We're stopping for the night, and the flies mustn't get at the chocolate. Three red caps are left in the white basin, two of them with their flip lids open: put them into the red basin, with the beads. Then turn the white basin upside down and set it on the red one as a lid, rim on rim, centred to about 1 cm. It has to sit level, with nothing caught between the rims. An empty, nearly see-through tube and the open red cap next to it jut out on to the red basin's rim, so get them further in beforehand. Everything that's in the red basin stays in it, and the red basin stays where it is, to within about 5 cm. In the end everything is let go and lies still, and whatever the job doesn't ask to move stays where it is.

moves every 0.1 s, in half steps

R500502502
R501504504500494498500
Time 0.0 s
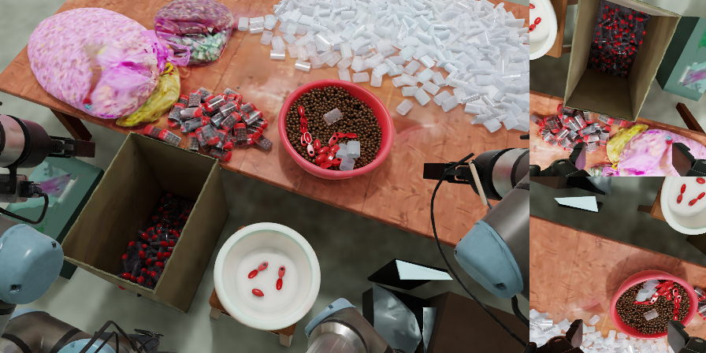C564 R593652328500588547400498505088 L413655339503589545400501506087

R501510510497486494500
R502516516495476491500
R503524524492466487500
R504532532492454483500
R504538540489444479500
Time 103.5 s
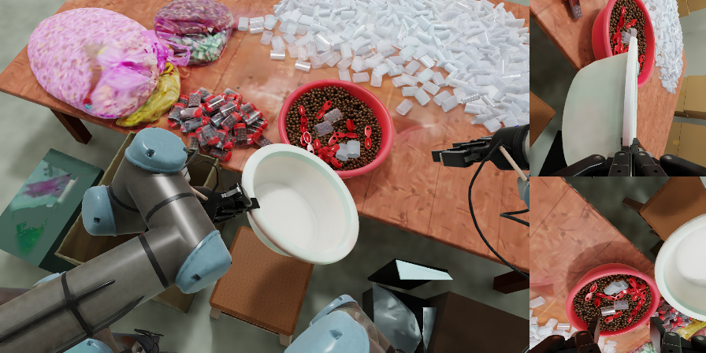C564 R599663345463582543411482458056 L502679322573562528557421524003

R538470499519502507500 L494480501493498519497
R538470499519502507500 L494480501493498519497
R536472499519502507500 L496480501494498517497
R534474499517502508500 L496482499494498517497
R530476498515502506500 L496484499494498515497
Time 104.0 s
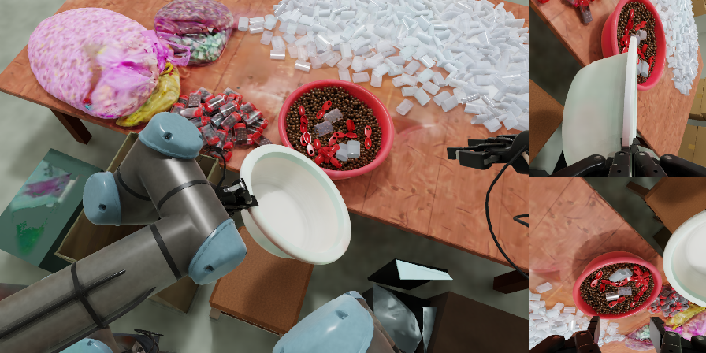C564 R604658345460576551412483457056 L501677322567569527564428527003

R524482499513502504500 L498488498496498513497
R516488500508500503500 L496486499496498515497
R510492499 L496482501494498515497
R506496499 L496480499494498517497
R504498499 L496480499492498517497
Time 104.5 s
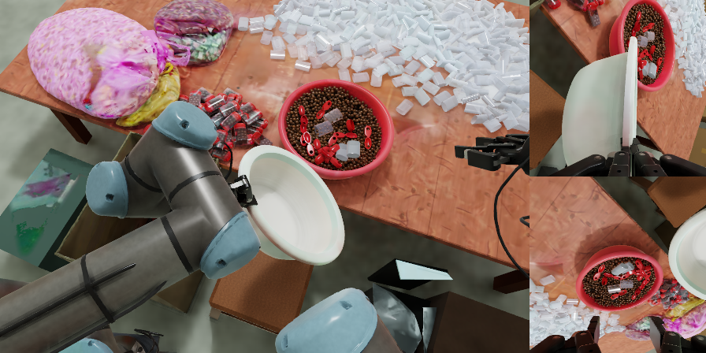C564 R607656345459573554412483456056 L501674322561575525569434530003

L496480499492498517497
L496482499492498517497
L496484501494498515497
L496486501496498513497
L496488501496498513497
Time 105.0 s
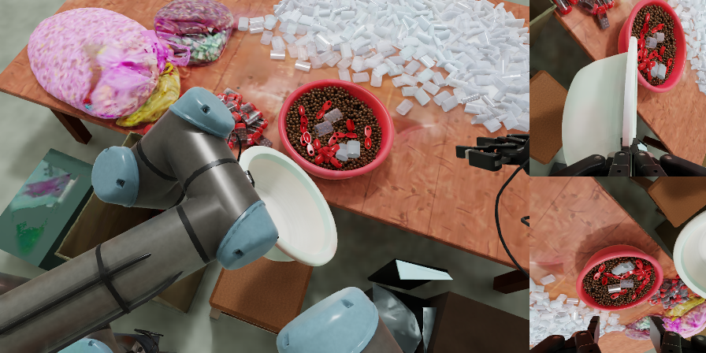C564 R607656345459573554412483456056 L500672322554581523574441533003

L496488501495498511497
L496488501495500511497
L498490500497500510497
L498490498497500508497
L498490498497500508497
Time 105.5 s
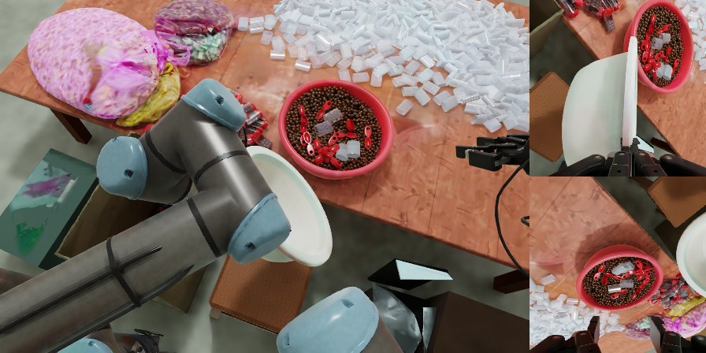C564 R607656345459573554412483456056 L500670321550584522577446534003

L498490498497500508497
L498492500497498508497
L498492500497498508497
L498492500497498508497
L498492500497498508497
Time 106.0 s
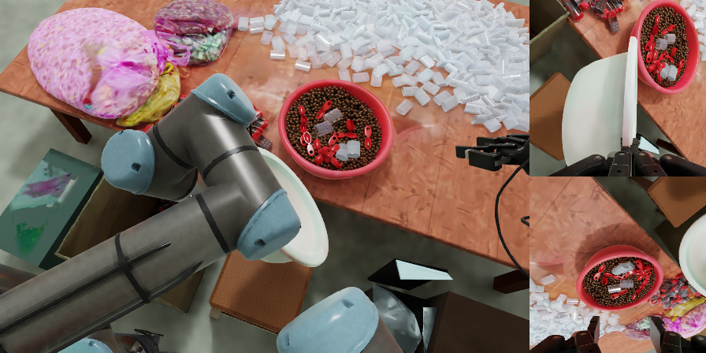C564 R607656345459573554412483456056 L499669321546586521578449536003

L498490500497500508497
L498490500497500508497
L498492500497500506497
L498494500
hold
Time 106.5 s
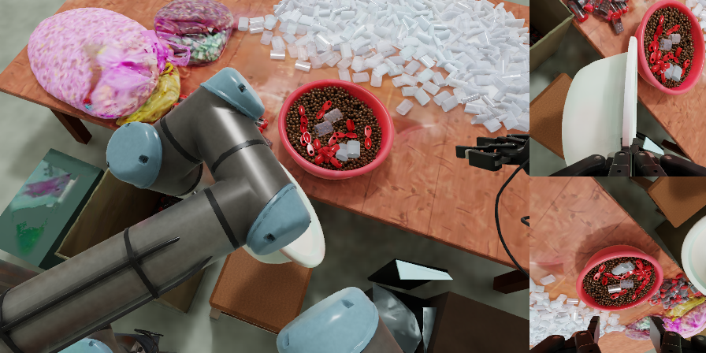C564 R607656345459573554412483456056 L499668321543588519580453537003

hold
hold
hold
hold
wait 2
L500500500519540507497
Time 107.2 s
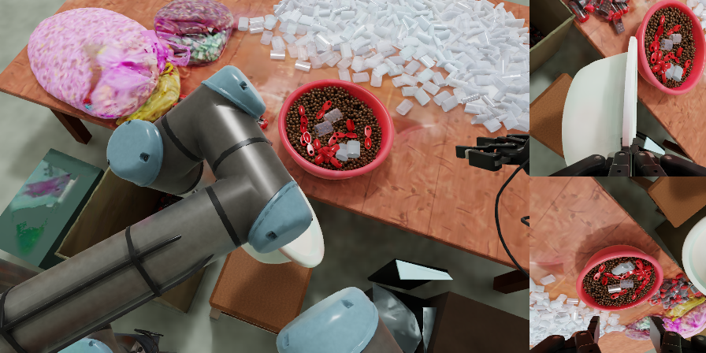C564 R607656345459573554412483456056 L499668321542589519581454536003

L500500500539580517497
L500500500558616524497
L500502500569642531497
L500502498575654534497
L500500498578660536497
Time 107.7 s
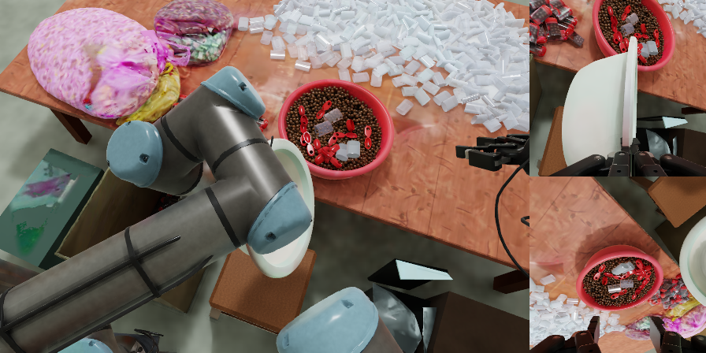C564 R607656345459573554412483456056 L499668321543588519589463474003

L500500498580664535497
L500500500582668537497
L500500500584672537497
L500500500586676538497
L498500500588680540497
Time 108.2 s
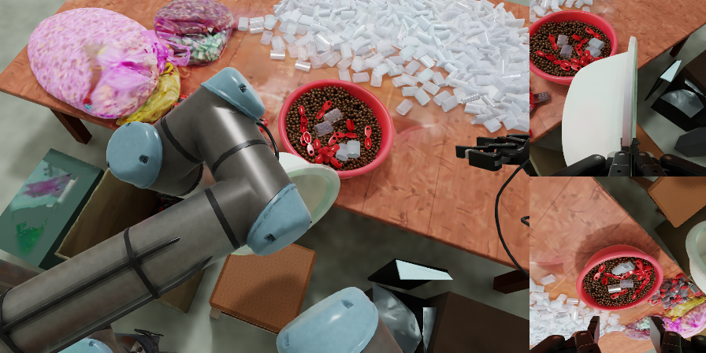C564 R607656345459573554412483456056 L499668321543588519551494414003

L498500500588684540497
L498500500591688542497
L498500500593692542497
L498500498595696543497
L500500498597700545497
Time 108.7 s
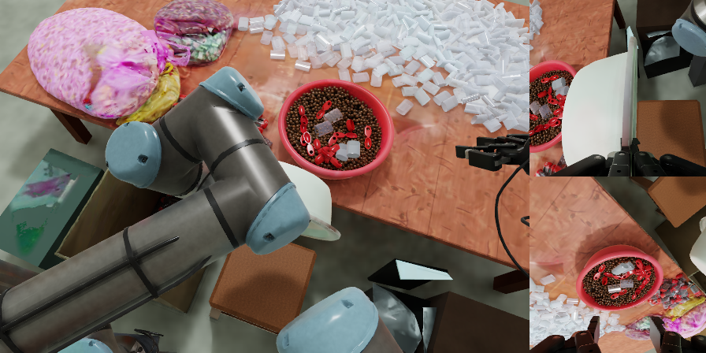C564 R607656345459573554412483456056 L499668321543588519468535412003

L505500507590662526497
L510500515581624505497
L510500515564590495497
L511498521552556479497
L511496521538530470497
